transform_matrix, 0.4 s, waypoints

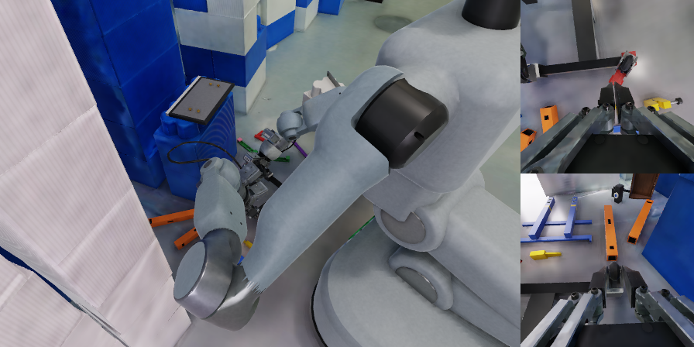R 457 138 87, 4 81 -59, 100 0 6, 22. L 314 172 112, -2 -38 -93, -100 8 -1, 3. Camera -143 566 1000, 50 -44 -75, -66 -75 0
right matrix: -0.052 0.998 0.037 0.457 0.591 0.000 0.806 0.138 0.805 0.064 -0.590 0.087; gripper: 0.022
left matrix: -0.077 -0.997 -0.020 0.314 -0.922 0.079 -0.379 0.172 0.379 -0.011 -0.925 0.112; gripper: 0.003

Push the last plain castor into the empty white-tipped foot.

right matrix: -0.050 0.998 0.041 0.459 0.592 -0.003 0.806 0.138 0.804 0.064 -0.591 0.088; gripper: 0.000
left matrix: -0.076 -0.997 -0.025 0.311 -0.924 0.079 -0.374 0.173 0.374 -0.006 -0.927 0.099; gripper: 0.002
